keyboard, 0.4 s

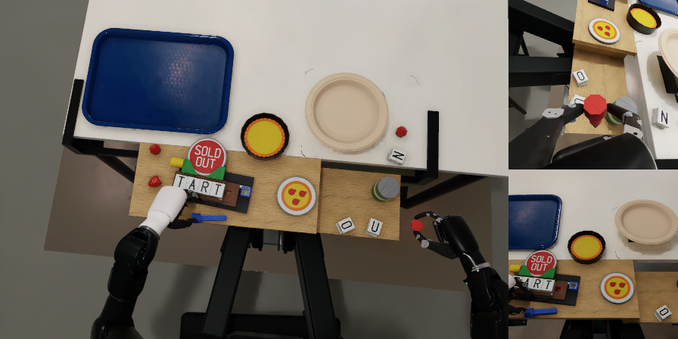R 394 1114 108, -69 68 24, 8 -27 96, 26, tips 0 102 182, 1 142 180, -8 100 123, -30 101 120, -51 110 120. L -158 1174 149, 58 81 -8, 10 2 99, 40, tips 12 105 185, 12 158 185, 14 106 127, 37 110 123, 59 116 121. Camera 1233, 0 98 22, 100 0 0

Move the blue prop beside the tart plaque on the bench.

R> x16 L> a5 f9 s5 k1 l2 z7
